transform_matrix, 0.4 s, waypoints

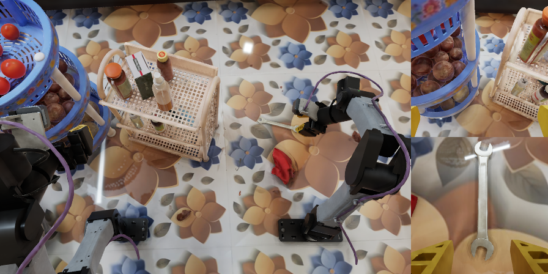R 352 -298 64, 13 55 -83, 97 -23 0, 44. L 179 333 424, 83 10 -56, 13 -99 2, 93. Camera -26 23 987, 33 0 -94, 0 -100 0
right matrix: 0.191 0.973 0.128 0.352 0.806 -0.230 0.545 -0.298 0.560 -0.001 -0.828 0.064; gripper: 0.044
left matrix: 0.549 0.131 0.825 0.179 0.089 -0.991 0.098 0.333 0.831 0.020 -0.556 0.424; gripper: 0.093

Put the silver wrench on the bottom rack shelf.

right matrix: 0.217 0.967 0.134 0.358 0.796 -0.255 0.549 -0.276 0.565 -0.012 -0.825 0.007; gripper: 0.043
